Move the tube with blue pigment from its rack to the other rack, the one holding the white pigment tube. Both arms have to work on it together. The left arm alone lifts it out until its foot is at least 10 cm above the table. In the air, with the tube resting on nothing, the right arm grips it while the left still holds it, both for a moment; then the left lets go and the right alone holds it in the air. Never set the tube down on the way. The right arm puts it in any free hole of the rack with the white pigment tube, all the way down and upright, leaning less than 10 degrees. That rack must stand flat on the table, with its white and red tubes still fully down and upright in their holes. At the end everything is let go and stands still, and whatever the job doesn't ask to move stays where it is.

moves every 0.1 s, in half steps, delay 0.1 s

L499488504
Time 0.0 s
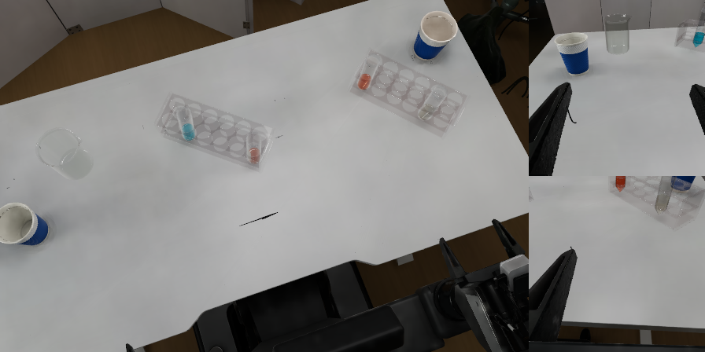C572 R589703285468512594594494533094 L432696234470498595595504530094

L500474506498500499500
L497448520492504497500
L495424534489506496500
L495412564485512495500
L495408585483512494500
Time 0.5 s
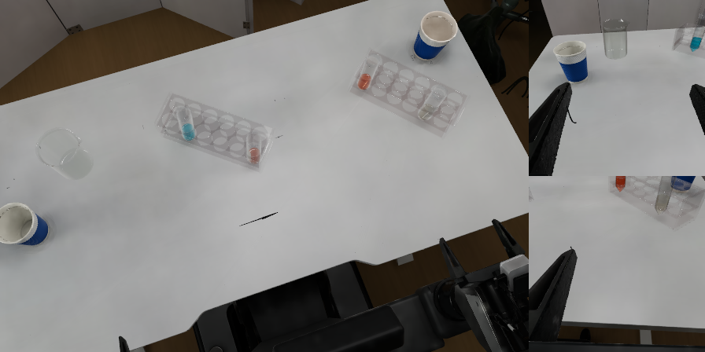C572 R589703285468512594594494533094 L431686239472504596596504528094

L496422606481514494494
L496434619483514494494
L501458629485516495490
L506470633485518495493
L515490636485518495491
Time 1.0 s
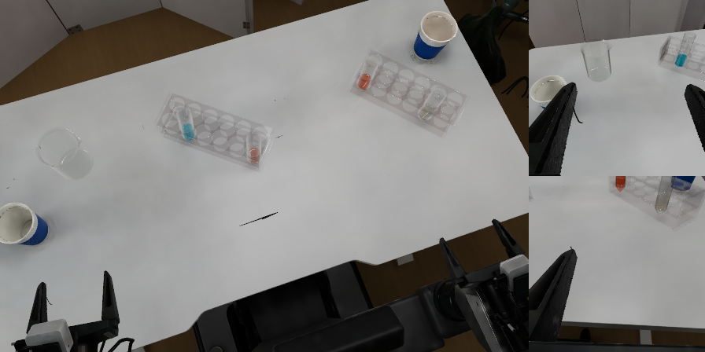C572 R589703285468512594594494533094 L430670265484518597599503516085

L520500635486516497494
L528520634486516497491
L531528633486516497493
L539542627486516497491
L543548622488516498494
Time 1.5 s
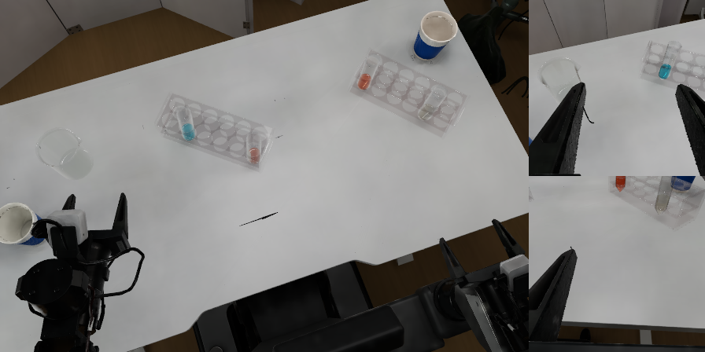C572 R589703285468512594594494533094 L435673296496530595600502503071

L552562615488518498493
L556568608490518499495
L562576599490516499495
L563582593490516499500
L558576577490514499500
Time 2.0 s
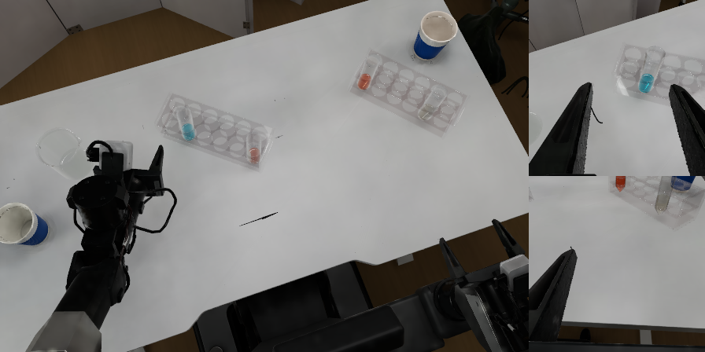C572 R589703285468512594594494533094 L447688322509538592599501490061

L553570562492512499500
L539548541496510499500
L529530527498506499500
L514512513
L510500508
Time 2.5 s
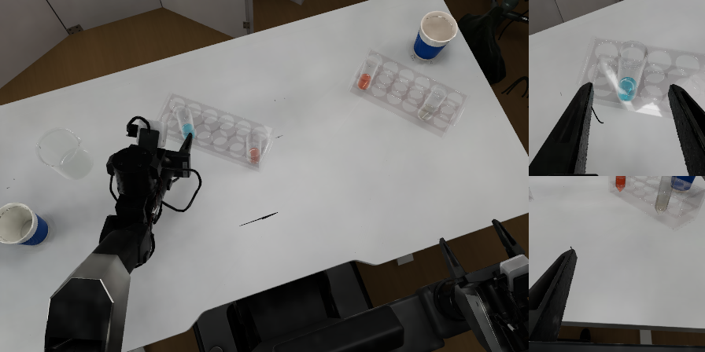C572 R589703285468512594594494533094 L456701332515544589598500483060

L503498503
L503500503
L503498503
L503498503
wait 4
L503504510
L504510518
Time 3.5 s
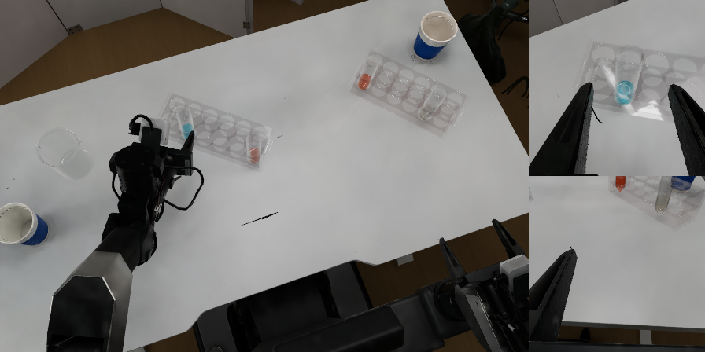C572 R589703285468512594594494533094 L457701333516543589598500482060

L509522535497502503500
L511530548494502506500
L511530548494502506488
L511528544497500503488
L506518532499500502486
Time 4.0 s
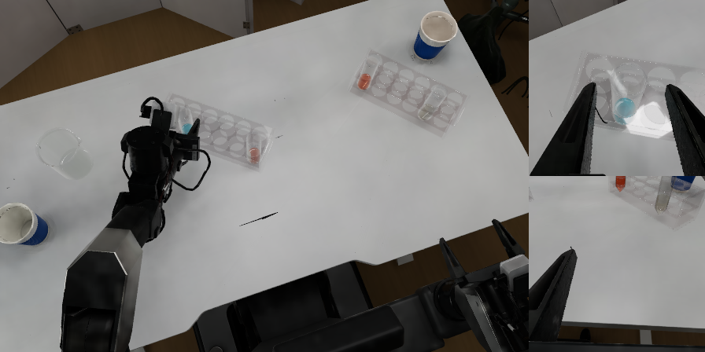C572 R589703285468512594594494533094 L459706343516545588598502481053

L506514521499500502492
L501508511498500499471
L501504504498500499474
L499502502499500502486
L498502499499500502489
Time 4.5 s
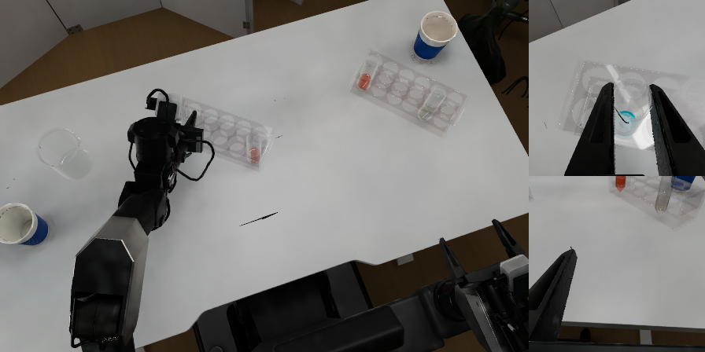C572 R589703285468512594594494533094 L460708347515546587598502482029

L500500500500500500489
L500502500500500500489
R498488499496498499500 L500488500
R497478501493498496500 L500476500
R484450505487490489500 L502446501
R472432507480482485500 L501422503
R451414526474470478500 L503392505506500500490
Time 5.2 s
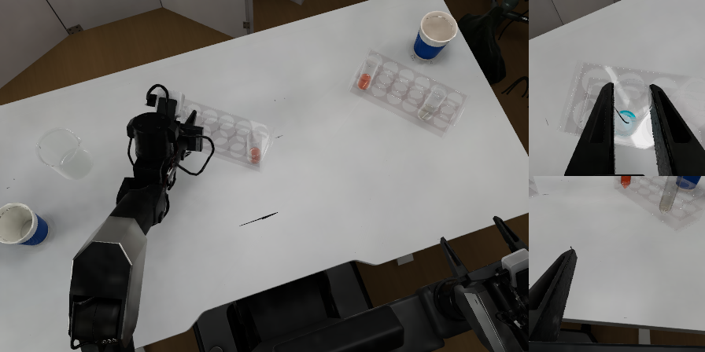C572 R587697286464519591592492538094 L460705346515549586598502481029

R432406538473460474500 L503382505506500500490
R407430551471448473492 L518372491505518497490
R395456560475442475492 L533364477505536497490
R393484567475442479488 L554400453508552496490
R388496568479442482492 L569442435508562496490
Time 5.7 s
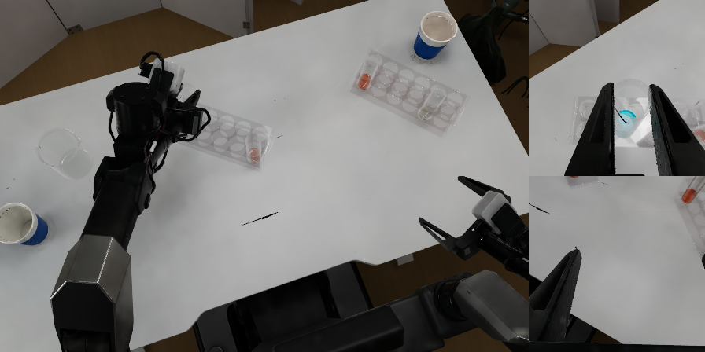C572 R567680295438545564565485574085 L467679344532547582593501463029

R383502564481440487489 L576486424501566498490
R377500558484436492492 L576500426499566497490
R376504553485436499489 L581502424499566496490
R376508549486436504493 L588498420499568496490
R378506541487438508490 L586498426501552498490
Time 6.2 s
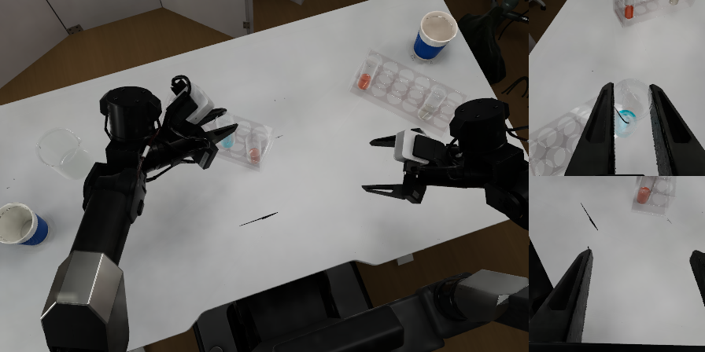C572 R538679308418555516515492599068 L488675325575544550555500417029

R378500535487438513493 L579502434499534497490
R396498526490448516500 L559500450500520500490
R411502520490458516500 L539496465500510500490
R442508510494472511500 L517494482
R462512506496482507500 L503496492
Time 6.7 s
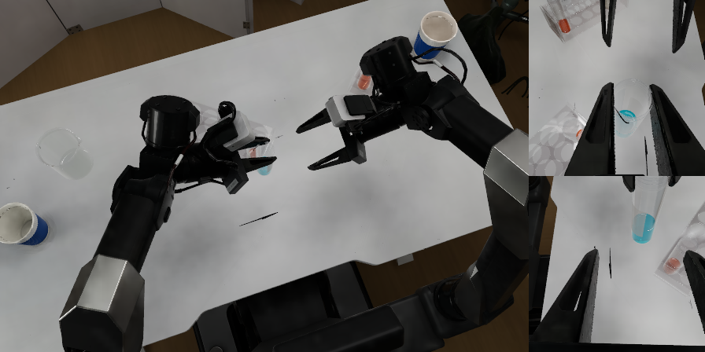C572 R513679314414544473470499595060 L503675313585543531535499406029

R483506501497492503500 L499496497
R492502499 L499494497
L499494497
L499494497
L498496499
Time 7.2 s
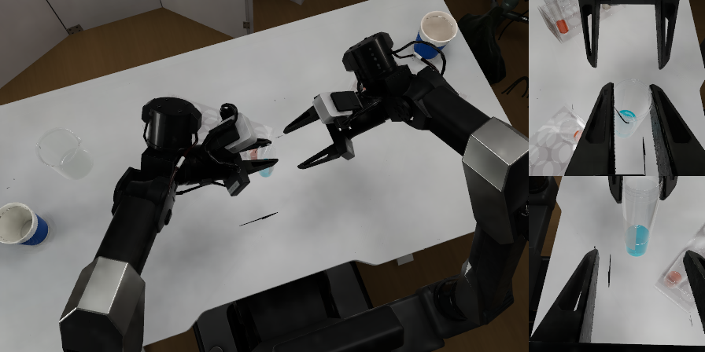C572 R510680314415542468465500594060 L503675312585543531534499406029

hold
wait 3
R491502497
R483504494
R465508486503498499500
R451512483
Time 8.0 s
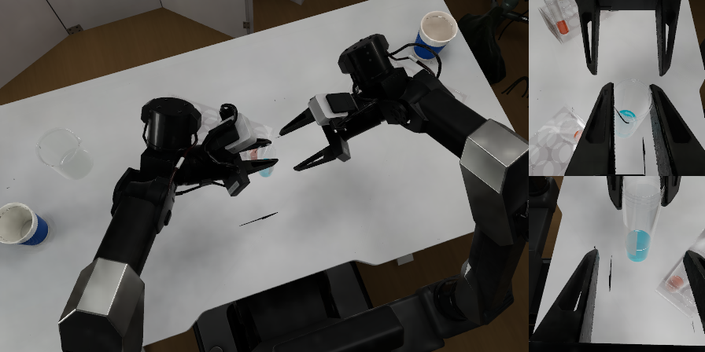C572 R508680313415541468465500594060 L503675312585543531534499406029

R449512481504498501488
R459512484502498501488
R470512488501498498487
R477508492500500500493
R486504497502500501471
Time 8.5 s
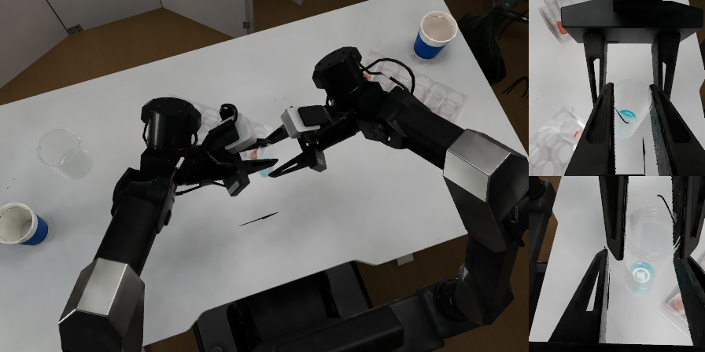C572 R498682309415542468464499593044 L503675312585543531534499406029

R496504499502500501474
R499502502500500500486
R500504500500500500489
R499502502500500500489
R500502500500500500489
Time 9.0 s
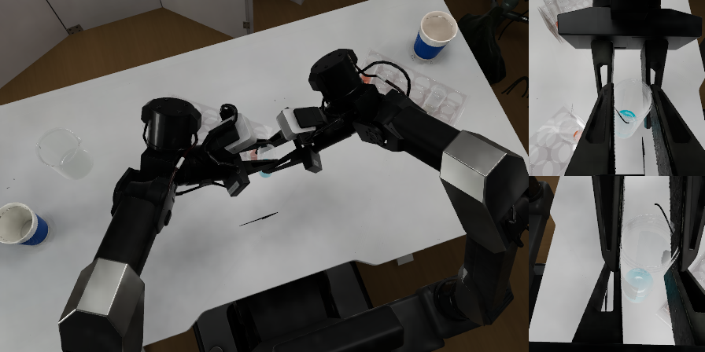C572 R497682309415542468464498593028 L503675312585543531534499406029

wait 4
L500500500500500500520
L500498500500500500520
R511500504 L489496494500500500518
R522500510 L478492490500500500506
R552500526500510500490 L447482482
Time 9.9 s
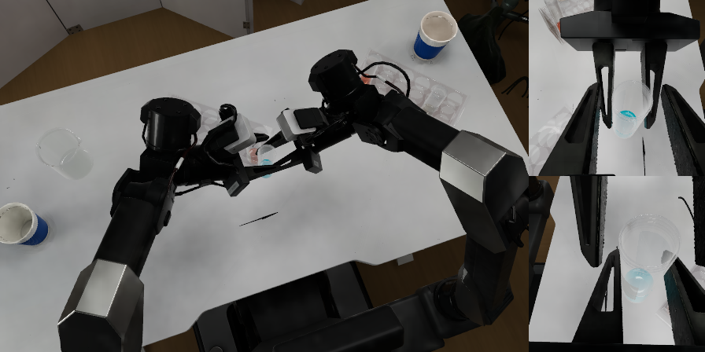C572 R497683309415542468463498593028 L502674312585543531534499406050

R578496539500520500490 L424478474
R591494548500542500490 L410478472
R592494552502562501490 L411480470
R582494545504570501490 L431486479
R572494537503568503490 L453490488
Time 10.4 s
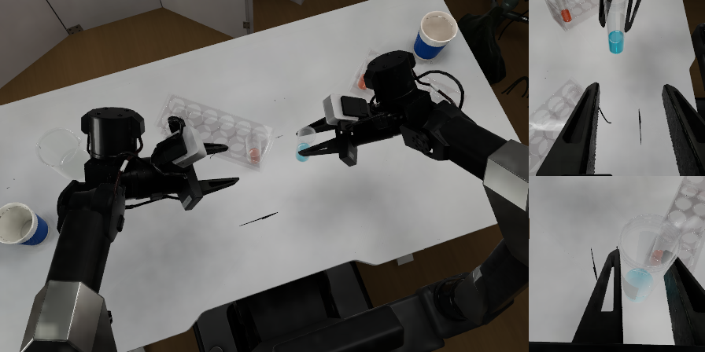C572 R515684319410543497496500600028 L485670305585543530534499406051

R562496534503566503490 L479496495
R560498535502568501490 L492498497
R555496531502568501490 L496500499
R550496526504564501490
R547496524504564501490
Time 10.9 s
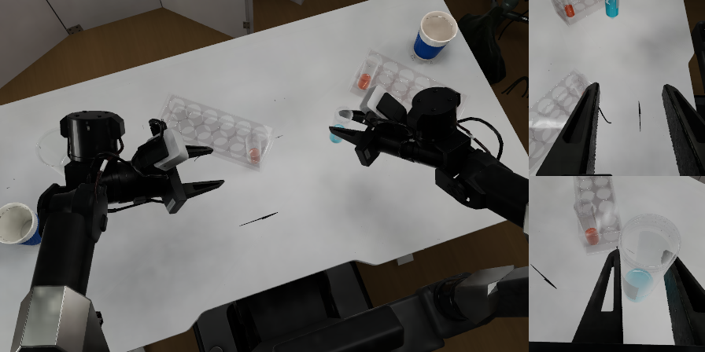C572 R531684330426544551556499583028 L481669304585543531535499406051

R546498526502564501490
R544496526501562503490
R545496528501564503490
R549498529502564501490
R549498531502564501490
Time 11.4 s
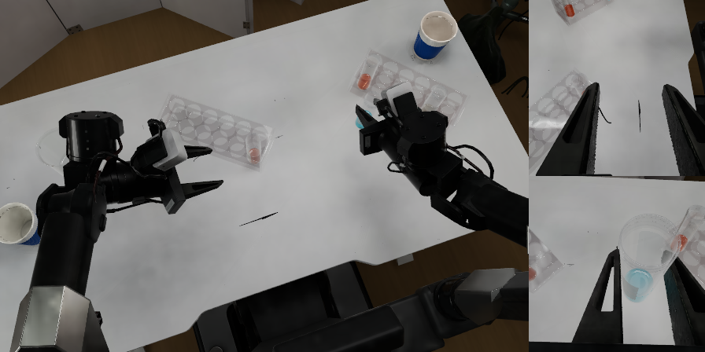C572 R545683338468542585594499535028 L481669304585543531535499406051

R557500538500564500490
R561500544500564500490
R567500550500552500490
R571500553501542498490
R560498541500526500490
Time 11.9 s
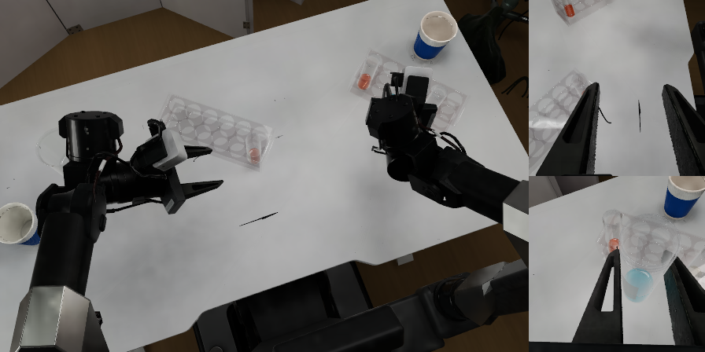C572 R560684348515542590599499484028 L481669304585543531535499406051

R541496529502512501490
R521496513
R509498505
R503498503
R503498503
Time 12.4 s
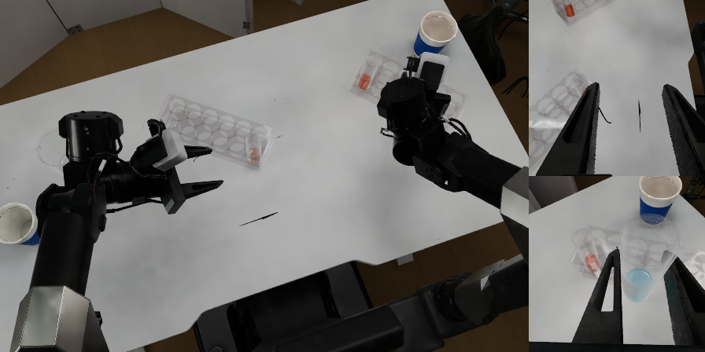C572 R567685352523542588597499475028 L481669304585543531535499406051

R503498503
R503496503
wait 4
R504500514
R506502527
R512514553499502504490
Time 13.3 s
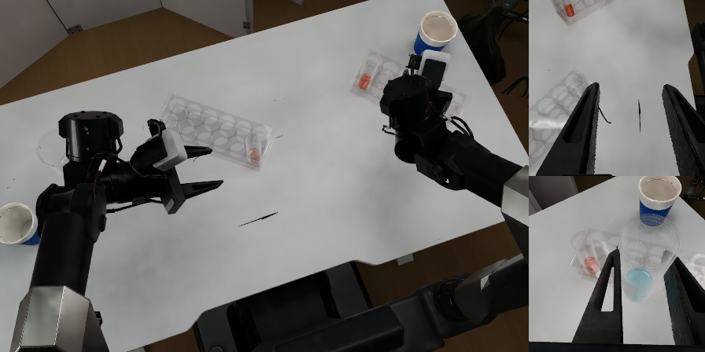C572 R567684354523541588597499475028 L481669304585543531535499406051

R516528571495502503490
R517550561
R514568541
R508574515
R506570502
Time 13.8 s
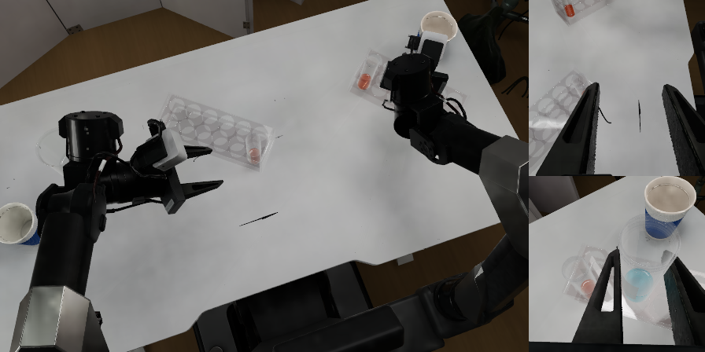C572 R570693366523542588597501475028 L481669304585543531535499406051

R501562496
R501556498
R501556498
R501558496
R499552496
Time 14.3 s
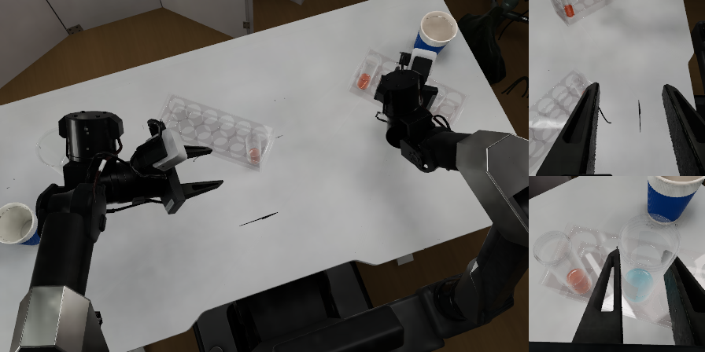C572 R570706367523542588597501474028 L481669304585543531535499406051

R499542496
R499530497
R499524497
R499514497
R499508496
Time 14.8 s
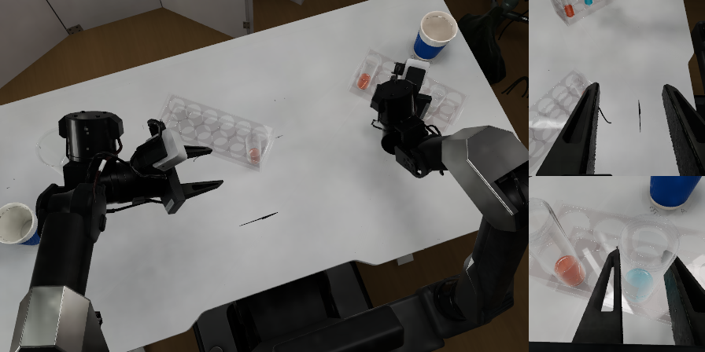C572 R570714367523543587597500474028 L481669304585543531535499406051

R499502497
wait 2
R499502497
R501500498499500502518
R501500498499500502518
R498494489500500500515
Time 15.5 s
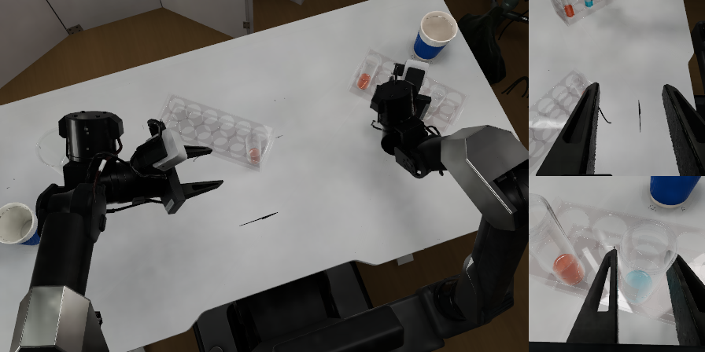C572 R570714367523543587597500474038 L481669304585543531535499406051

R494488481
R488472460
R483460444
R479448436
R481444439
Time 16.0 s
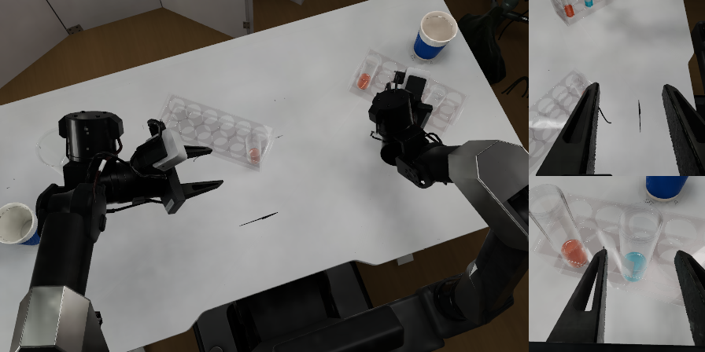C572 R568709359524544587596500474047 L481669304585543531535499406051

R486456455
R488468473
R494482487
R496492494
R498496499
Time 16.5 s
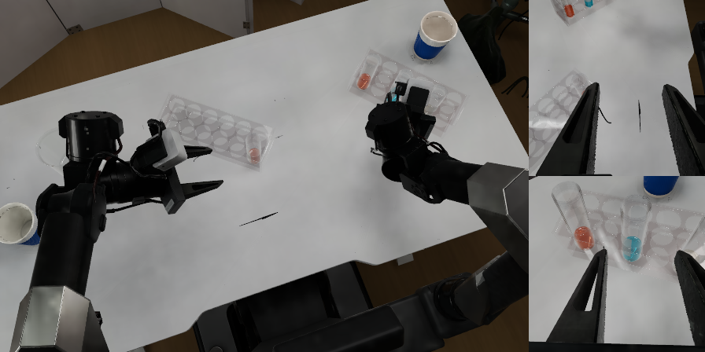C572 R566702350523544587597500475047 L481669304585543531535499406051

R497496501
R497496501
R497496501
hold
hold
hold
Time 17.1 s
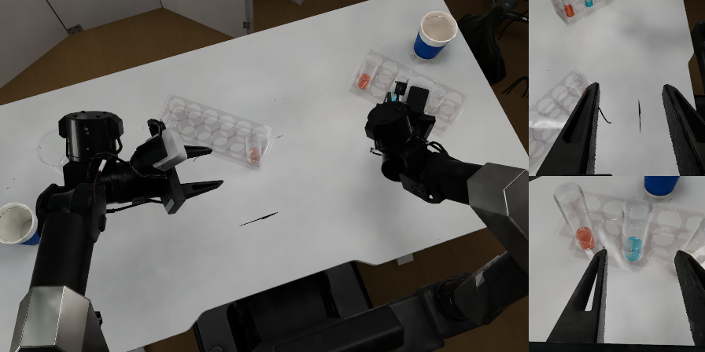C572 R566702350523543587597500475047 L481669304585543531535499406051

hold
hold
hold
hold
hold
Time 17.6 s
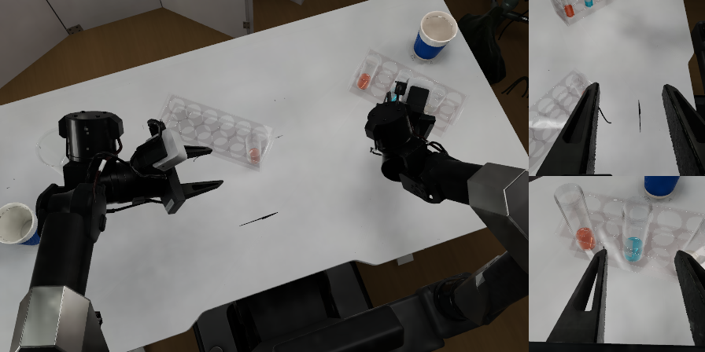C572 R566701350523543587597500475047 L481669304585543531535499406051

hold
hold
hold
hold
hold
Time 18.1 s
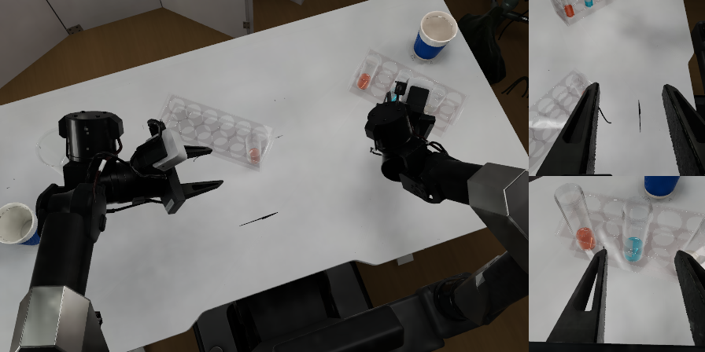C572 R566701350523543587597500475047 L481669304585543531535499406051

done
